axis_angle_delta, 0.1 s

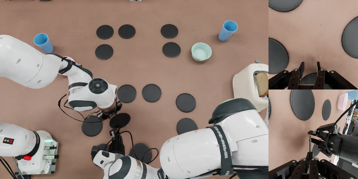R 70 112 92, 83 4 -56, 53 26 81, 5. L 151 150 26, -7 -3 -100, 53 -85 -2, 36. Camera -90 17 1032, 36 1 -93, -1 -100 -2

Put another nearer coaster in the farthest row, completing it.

right position: 3.3 -2.2 3.5; rotation: 1.00 -0.05 0.00 1.5; gripper: 0.0
left position: 0.7 4.1 1.8; rotation: 0.55 -0.04 -0.84 6.0; gripper: 3.6
